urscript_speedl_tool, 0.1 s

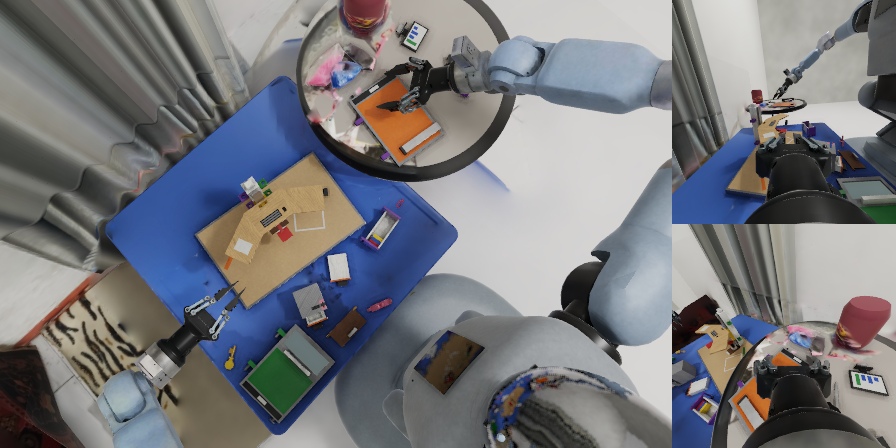R 106 1110 470, -77 63 10, 23 12 97, 81. L -201 1124 39, 67 21 71, 71 8 -70, 20. Camera 1304, 0 99 15, 100 0 0

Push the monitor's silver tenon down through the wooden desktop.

speedl(in_tool([-0.011, 0.085, -0.020, -0.08, 0.14, -0.01]), a=5) # right
rq_move(54) # right
speedl(in_tool([0.000, 0.000, 0.000, 0.00, 0.00, 0.00]), a=5) # left
rq_move(207) # left
